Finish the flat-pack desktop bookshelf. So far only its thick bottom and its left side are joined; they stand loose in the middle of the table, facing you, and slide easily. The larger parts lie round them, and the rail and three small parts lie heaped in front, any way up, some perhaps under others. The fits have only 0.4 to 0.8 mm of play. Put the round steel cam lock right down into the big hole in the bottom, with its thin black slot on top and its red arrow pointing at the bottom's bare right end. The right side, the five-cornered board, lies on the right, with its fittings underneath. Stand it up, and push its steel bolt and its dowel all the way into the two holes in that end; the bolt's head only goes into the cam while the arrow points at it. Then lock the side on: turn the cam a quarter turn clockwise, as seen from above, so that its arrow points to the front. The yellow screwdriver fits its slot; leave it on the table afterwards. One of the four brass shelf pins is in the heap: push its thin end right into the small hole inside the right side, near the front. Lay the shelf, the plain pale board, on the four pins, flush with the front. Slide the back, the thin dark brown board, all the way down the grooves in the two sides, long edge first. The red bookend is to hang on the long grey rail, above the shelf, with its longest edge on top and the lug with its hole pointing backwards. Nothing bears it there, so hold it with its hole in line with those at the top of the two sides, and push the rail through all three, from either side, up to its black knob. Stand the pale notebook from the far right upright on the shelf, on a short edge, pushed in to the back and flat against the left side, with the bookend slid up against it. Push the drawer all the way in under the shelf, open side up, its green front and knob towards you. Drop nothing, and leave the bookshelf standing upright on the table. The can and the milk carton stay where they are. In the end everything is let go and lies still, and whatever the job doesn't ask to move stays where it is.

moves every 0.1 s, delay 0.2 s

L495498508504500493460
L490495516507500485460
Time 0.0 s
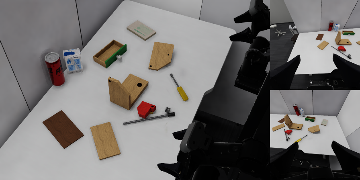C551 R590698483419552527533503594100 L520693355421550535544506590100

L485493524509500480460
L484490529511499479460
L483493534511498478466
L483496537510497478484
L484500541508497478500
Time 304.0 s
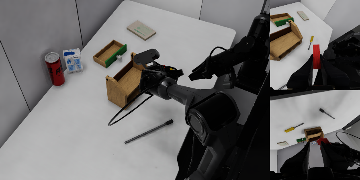C551 R549713438428569511455467417028 L524711435527568569592461502018

R496511497489514497500 L470508477501503511490
R496511496489515497500 L469508476501503511490
R496511495489514497500 L471508477501503510490
R496511494488514497500 L471508477501503510490
R496512494488514497500 L470508477501503511490
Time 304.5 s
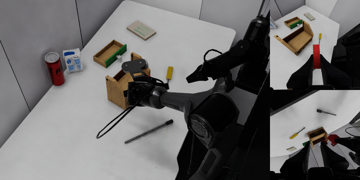C551 R548717436433573515439458433028 L510714426517570569597478499018

R496512493488513497500 L472509478501503510490
R496512493488513497500 L471510478501503509490
R495512492487514497500 L470512477501502509490
R495511492488513497500 L472511479501502508490
R495513491486515497500 L483508488501501503490
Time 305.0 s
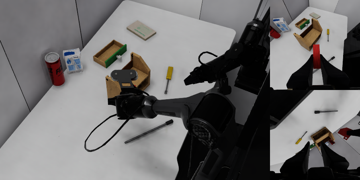C551 R547720436439577517426452452028 L496716416506571570600496495018

R494514490484517497500 L494505495
R493516489482519497500 L501502500501500497490
R493516489482519496500 L502500501501500497490
R493516489482519496500 L502500501501499496490
R493516489482520496500 L501500501501499496490
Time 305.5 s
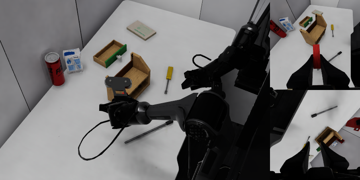C551 R545725433446583515416449480028 L491718413503572569600502494018

R492516489482520496500 L501500501501499497490
R492516489482520496500
R492516489482520496500
R492515489482520497500
R492515489482520497500
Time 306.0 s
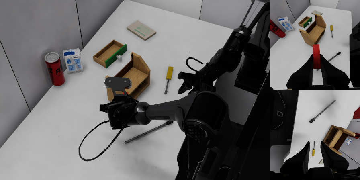C551 R543730430454588510413453515028 L492718413505571570600500494018

R492515489482520497500
R492515488482520496500
R491515488482520496500
R491515489482520497500
R491514489482520497500
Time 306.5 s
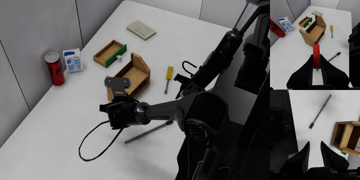C551 R540736427460592502419464547028 L492718413505571570600499494018

R491514489482521497500
R492514490482520497500
R494511492487514498500
R495510493488513498500
R496511494489513497500
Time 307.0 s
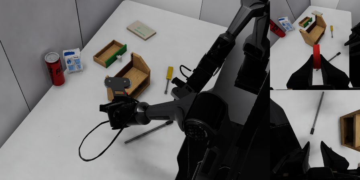C551 R538740424463593492434480572028 L492718413505571570600499494018

R496512495488513497500
R497512495488513497500
R497512495489513497500
R496512495489513497500
R497510497491510498500
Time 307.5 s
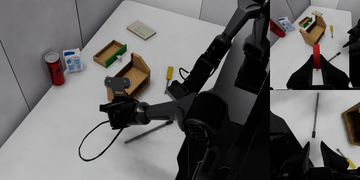C551 R536743422464592486446492584028 L492718413505571570600499494018

R498507498494507499500
R499505499497504500500
R499505500
R500505500
R499505500
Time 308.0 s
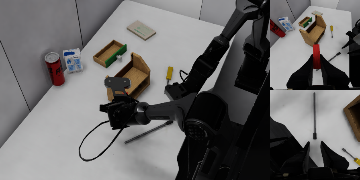C551 R536745421464592482455499589028 L492718413505571570600499494018

R499503500
hold
hold
hold
hold
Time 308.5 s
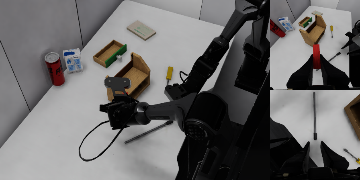C551 R536745420464591482455500589028 L492718413505571570600499494018

hold
R497509499
R495515498500499499500
R494516498
R494513497
R493510495
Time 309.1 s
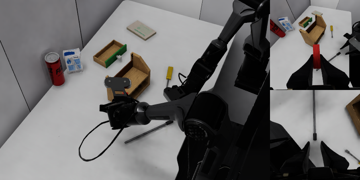C551 R535750421465592483455500589028 L492718413505571570600499494018

R493507494
R492505495
R493502496
R493502496
R493503495
